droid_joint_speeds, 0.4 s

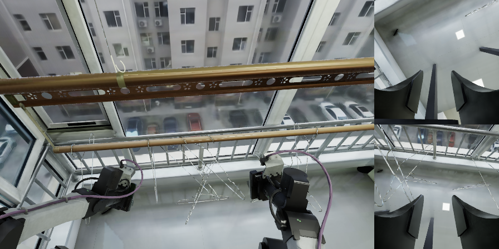R joints -10 28 26 -27 -17 -11, 230 -309 156, 87 13 -47, 16 -99 3, 53. L joints -27 77 27 -6 -3 -5, 245 192 15, 52 -21 -83, -36 -93 1, 53. Camera -112 -49 810, 70 -3 -71, -4 -100 -1

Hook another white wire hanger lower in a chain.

[0.59, -0.29, -0.09, 0.06, 0.07, 0.11, 0.39, -0.07, -0.82, 0.27, -0.80, -0.16, -0.08, 0.38]
